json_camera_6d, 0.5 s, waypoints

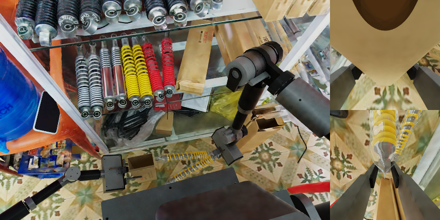R 261 219 1061, -8 49 87, -42 -81 42, 21. L -125 283 1007, 86 6 50, 20 88 -44, 52. Camera 1210, 0 -45 -89
{"right": {"position": [0.261, 0.219, 1.061], "rotation": [-0.902, 0.332, -0.275, -0.423, -0.806, 0.415], "gripper": 0.021}, "left": {"position": [-0.125, 0.283, 1.007], "rotation": [0.466, -0.477, -0.745, 0.197, 0.877, -0.439], "gripper": 0.052}}

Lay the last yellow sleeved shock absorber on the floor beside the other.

{"right": {"position": [0.275, 0.260, 1.150], "rotation": [-0.913, 0.336, -0.232, -0.405, -0.814, 0.416], "gripper": 0.009}, "left": {"position": [-0.125, 0.283, 1.007], "rotation": [0.465, -0.477, -0.746, 0.195, 0.877, -0.439], "gripper": 0.042}}
